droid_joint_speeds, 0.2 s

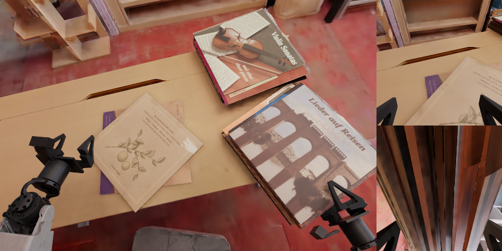R joints 34 -38 -10 84 69 34 -33, 388 -471 40, 88 46 -13, 12 5 99, 90. L joints -31 4 3 -126 4 26 1, 443 250 173, 93 0 -36, 0 -100 -1, 89. Camera 280 -152 725, 37 14 -92, 11 -99 -10

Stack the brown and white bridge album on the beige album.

[0.00, 0.00, -0.01, 0.01, -0.02, 0.00, 0.03, 0.00, 0.00, 0.00, 0.00, 0.00, 0.00, 0.00, 0.00, 0.01]
